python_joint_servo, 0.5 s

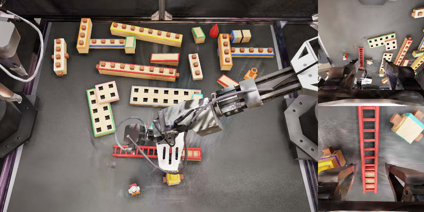R joints 10 29 0 -1 66 14, -76 -38 41, 0 -7 -100, 100 -5 1, 46. L joints -9 -47 32 4 85 -12, -8 288 281, 0 -31 -95, 100 1 0, 49. Camera -254 2 729, 41 0 -91, 1 -100 0
right.servo_j([0.178, 0.498, 0.002, -0.011, 1.154, 0.242])
right.gripper.move(0.046)
left.servo_j([-0.158, -0.815, 0.567, 0.073, 1.487, -0.205])
left.gripper.move(0.049)

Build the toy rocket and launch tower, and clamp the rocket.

right.servo_j([0.194, 0.375, 0.115, -0.007, 1.171, 0.256])
right.gripper.move(0.047)
left.gripper.move(0.050)
